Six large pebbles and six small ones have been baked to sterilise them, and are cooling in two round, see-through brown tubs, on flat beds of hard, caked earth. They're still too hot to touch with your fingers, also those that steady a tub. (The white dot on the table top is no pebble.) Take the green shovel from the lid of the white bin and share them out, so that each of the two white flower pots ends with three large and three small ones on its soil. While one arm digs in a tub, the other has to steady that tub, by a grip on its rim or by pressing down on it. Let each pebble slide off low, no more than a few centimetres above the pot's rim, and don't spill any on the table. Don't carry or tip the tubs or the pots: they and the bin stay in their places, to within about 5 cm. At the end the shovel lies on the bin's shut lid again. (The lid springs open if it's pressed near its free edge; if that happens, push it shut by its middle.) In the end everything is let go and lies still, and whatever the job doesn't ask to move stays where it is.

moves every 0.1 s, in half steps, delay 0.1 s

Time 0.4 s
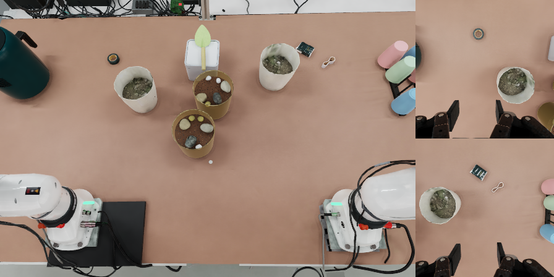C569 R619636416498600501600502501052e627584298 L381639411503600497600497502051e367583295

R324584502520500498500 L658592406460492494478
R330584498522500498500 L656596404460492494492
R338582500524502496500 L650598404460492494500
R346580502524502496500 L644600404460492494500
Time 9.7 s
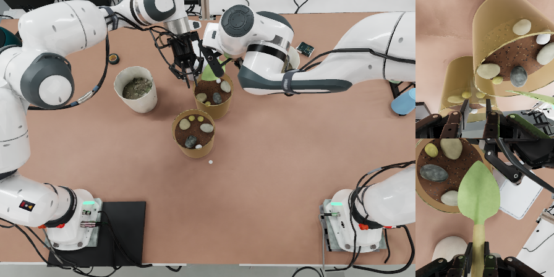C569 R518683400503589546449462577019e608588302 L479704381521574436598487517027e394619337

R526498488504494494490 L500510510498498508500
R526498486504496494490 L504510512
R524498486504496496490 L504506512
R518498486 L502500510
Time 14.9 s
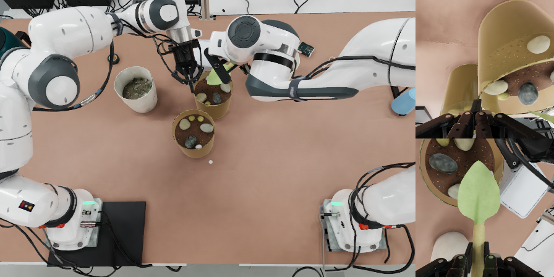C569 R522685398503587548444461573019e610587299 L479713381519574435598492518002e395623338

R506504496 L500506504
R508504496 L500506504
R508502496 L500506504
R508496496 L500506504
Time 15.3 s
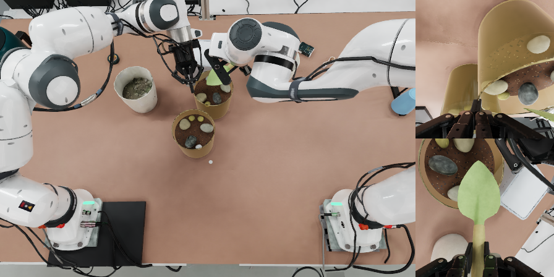C569 R522687398502587549445460573019e610587298 L479713381518574435598491518002e396623338

R508492498 L500506502
R506492498 L500506502
R504494500 L500506502
L500506502
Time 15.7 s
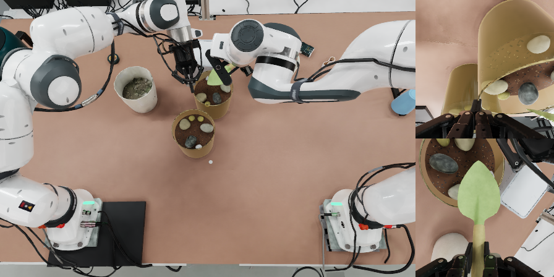C569 R523686397502587549445460573019e611586297 L479713381518573434598491517002e396624339

L500506502
R498504500 L500506502
R498504500 L500506502
R496502500 L500506502
R496502500 L500506502
R496502500 L500506502
R496502500 L500506502
R496502500 L500506502
R496502500 L500506502
R488518502 L500506502
R480534506498500502490 L500506502
R480560506 L500506502
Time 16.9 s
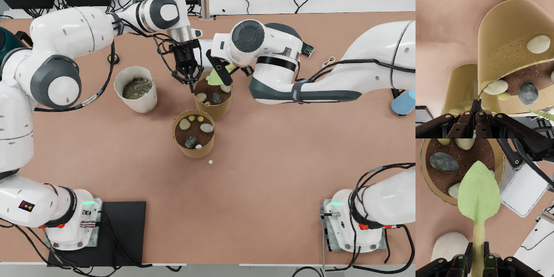C569 R523686397502587550445459573019e611586297 L479713381518573434598491517002e396624339

R480580508 L500506502
R484582506 L500506502
R486574504 L500506502
R492560494496504504490 L500506502
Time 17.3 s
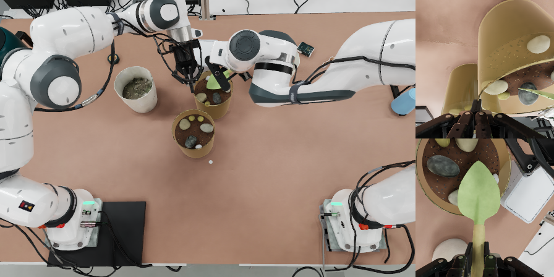C569 R521695397502587549446459573019e609588302 L479713381518573434598491517002e396624339

R496548486494510508490 L500506502
R500538472496514514490 L500506502
R504534460496518516490 L500506502
R506530452496518518490 L500506502
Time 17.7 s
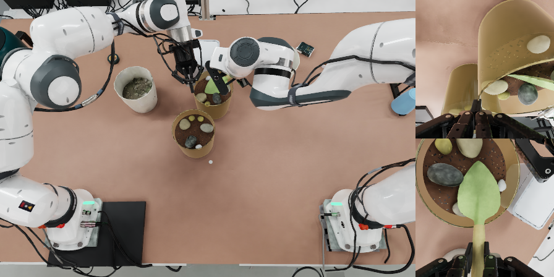C569 R520702395499589547452459577019e609590305 L479713381518573435598491517002e396624339

R510524448498516516490 L500506502
R512516450500514514490 L500506502
R512510452500510510490 L500506502
R508504456502506506490 L500506502
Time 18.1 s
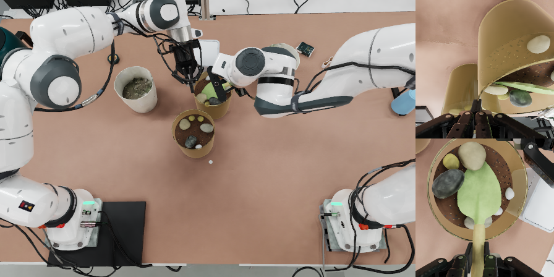C569 R519707389494589544462457582019e609589304 L479713381518573435598491517002e396624339

R504498458 L500506502
R498496456 L500506502
R494496454 L500506502
R492496454 L500506502
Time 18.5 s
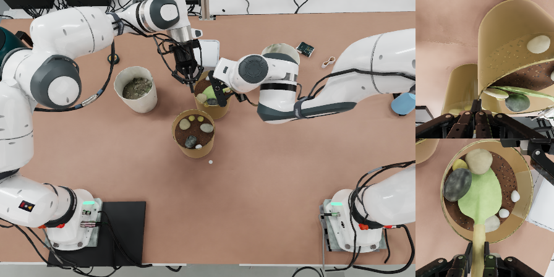C569 R519707384493589544465456583019e609588301 L479713381518573435598491517002e396624339

R492496454 L500506502
R496498464 L500506502
R500498472 L500506502
R500500478 L500506502
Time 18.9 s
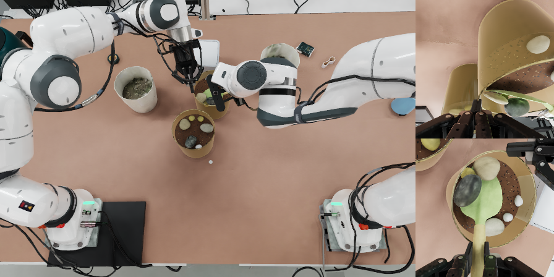C569 R518707380492589545466455583019e609587299 L479713381518573435598492517002e396624339

R500500480 L500506502
R500500480 L500506502
R500500480 L500506502
R500502482 L500506502
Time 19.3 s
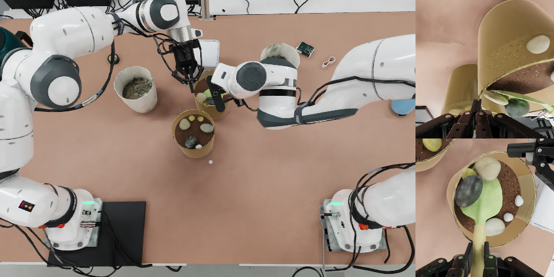C569 R518707380493589545466455583019e609587298 L479713381518573435598492517002e396624339

R500504486 L500506502
R500506494490502500490 L500506502
R500508500482504500490 L500506502
R502508504474506502490 L500506502
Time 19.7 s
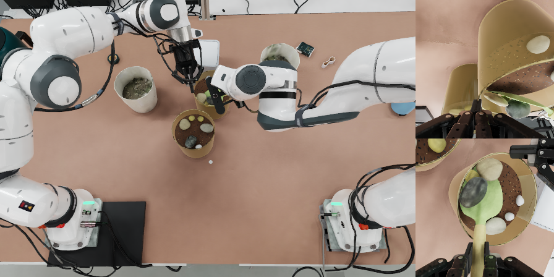C569 R518706378494589545466455583019e609587297 L479713381518573435598492517002e396624339

R500506510470504502490 L500506502
R500504514468504502490 L500506502
R500506516468506502490 L500506502
R500508518466506500490 L500506504
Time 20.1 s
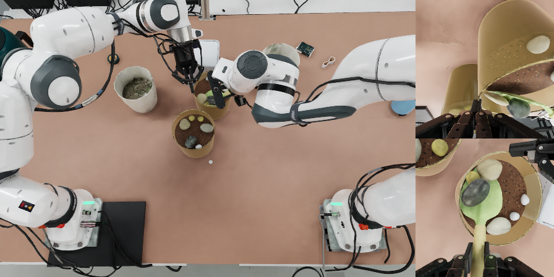C569 R519706378494593536469464588019e610587297 L479713381518573435598491517002e396624339

R500510520466506500490 L500506504
R498510520464506500490 L498506504
R496510518464506500490 L498506504
R494510518462506500490 L498506504
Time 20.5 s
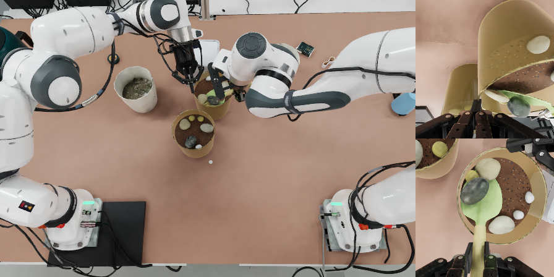C569 R520706379495597524472476593020e609588301 L479713380518573435598491517002e396624339

R494508516462506500490 L498506504
R494510516460506502490 L498506504
R492510516460506502490 L498506504
R492510514460506502490 L498506504
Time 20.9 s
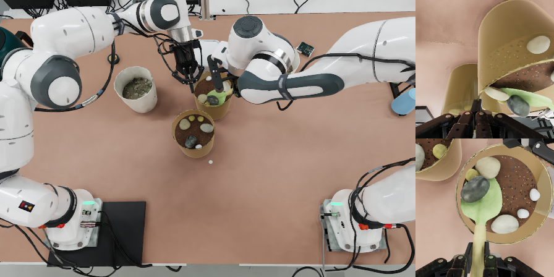C569 R520706379497599511476488596020e609590306 L479713380518573435598491517002e396624339

R492510514460506502490 L498506504
R494510520464504504490 L498506504
R496508524468504506490 L498506504
R502506534470504510490 L498506504
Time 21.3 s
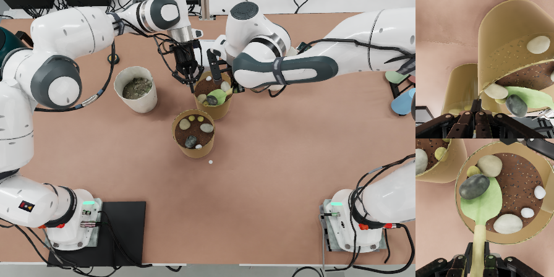C569 R520706380499600499478501598020e608593312 L479713380518574435598491517002e396624339

R506502544472504512490 L498506504
R512500554474504520490 L498506504
R514496562474504526490 L498506504
R512496562476504534490 L498506504
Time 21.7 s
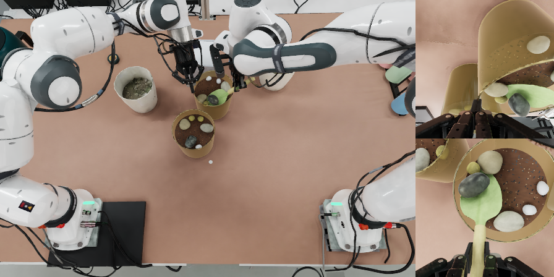C569 R522708382497599490479510597020e609595316 L479713380518574435598491517002e396624339

R510494560480504542490 L498506504
R506482556492502544490 L498506504
R504474552502504544490 L498506504
R506472542508504534490 L498506504
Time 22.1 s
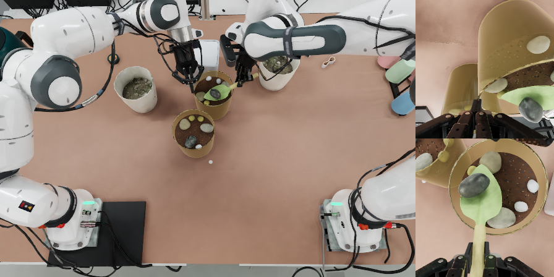C569 R524707387482597482477513596019e614596319 L479713380518574435598491517002e396624339

R510468532512504526490 L498506504
R512470524510504516490 L498506504
R512472522506506512490 L498506504
R512476522504506508490 L498506504
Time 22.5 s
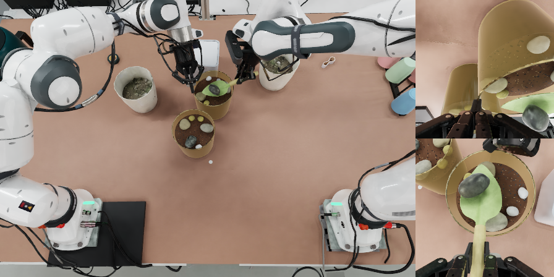C569 R524706389473595486475507597019e617594318 L479713380518574435598491517002e396624339

R510480526502506510490 L498506504
R510482530502506510490 L498506504
R508482532500506510490 L498506504
R510484528500504508490 L498506504
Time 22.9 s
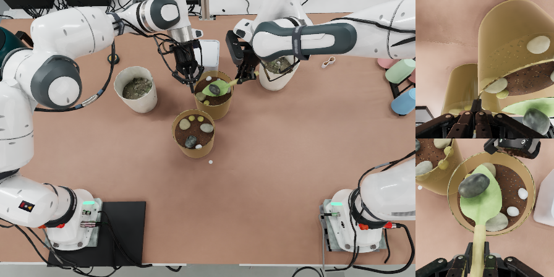C569 R524705389472595487476506597019e617593316 L479713380518574435598491517002e396624339

R506488518 L498506504
R498490510 L498506504
R492494502 L498506504
R490496500 L498506504
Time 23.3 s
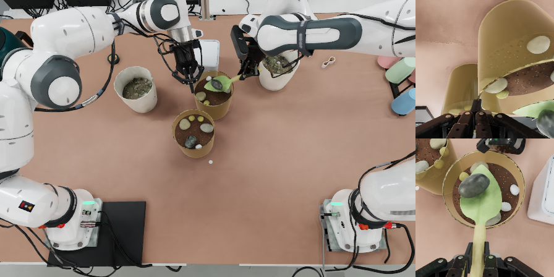C569 R526703392469594488477505597019e618593316 L479713380518574435598491517002e396624339

R492498500 L498506504
R496498502 L498506504
L498506504
L498506504
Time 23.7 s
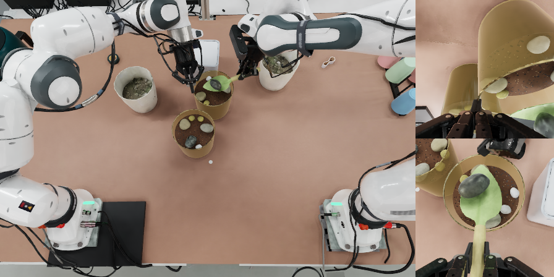C569 R525703392469594488477505597019e618593316 L479713380518574435598491517002e396624339

L498506504
L498506504
L498506504
L498506504
L498506504
L498506504
L498506504
L498506504
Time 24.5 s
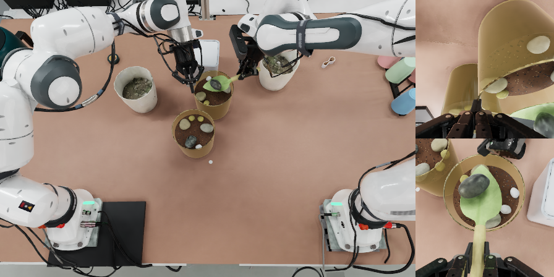C569 R526703392469594488477505597019e618593316 L479713380518574435598491517002e396624339

L498506504
R508504506 L498506504
R518506510500502504490 L498506504
R546508522498502508490 L498506504
R572512534496502512490 L498506504
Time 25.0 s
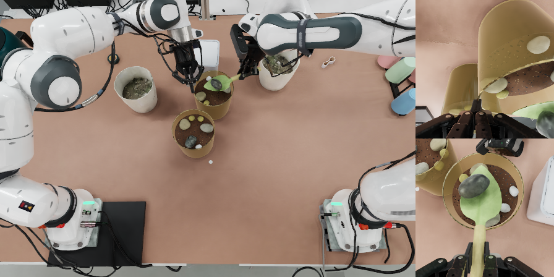C569 R526703393468594487478505597019e619593316 L479713380518574435598491517002e396624339

R614518550496502516490 L498506504
R646524560496502516490 L498506504
R668524566498504514490 L498506504
R674520566498504512490 L498506504
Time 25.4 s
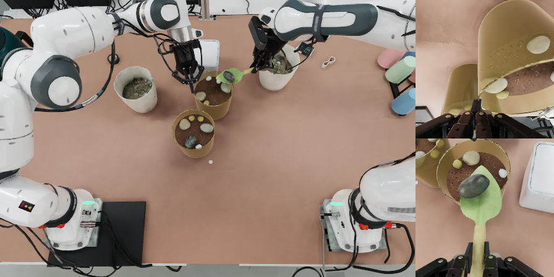C569 R542704401461591486479506598019e624593317 L479713380518574435598491517002e396624339

R670514566498504508490 L498506504
R664510566500504504490 L498506504
R652506568 L498506504
R644504570500502504490 L498506504
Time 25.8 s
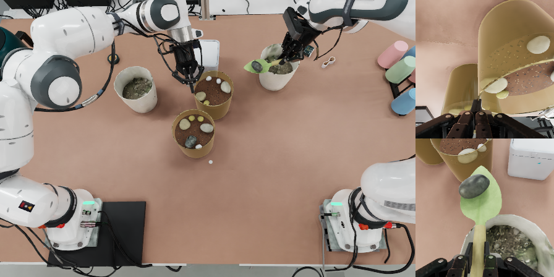C569 R570706412458590487483507598019e632594318 L479713380518574435598491517002e396624339

R636506566500500502490 L498506504
R634510566502500498490 L498506504
R606504552506498480490 L498506504
R580496538510498464490 L498506504
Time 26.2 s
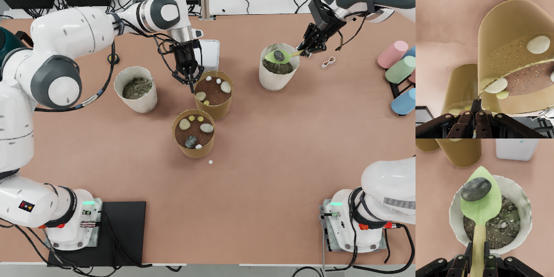C569 R591706422457589488486506599019e638596321 L479713380518574435598491517002e396624339

R538484520514496448490 L498506504
R508472506516496436490 L498506504
R488460496518496430490 L498506504
R484452492520496426490 L498506504
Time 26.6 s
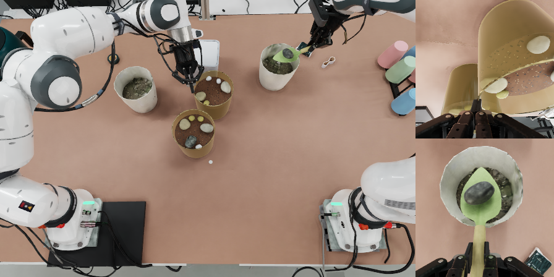C569 R597705426478597492486505599019e635596322 L479713380518574435598491517002e396624339

R482448492520498426490 L498506504
R484448490516498426490 L498506504
R488456496512498438490 L498506504
R492464502510498450490 L498506504
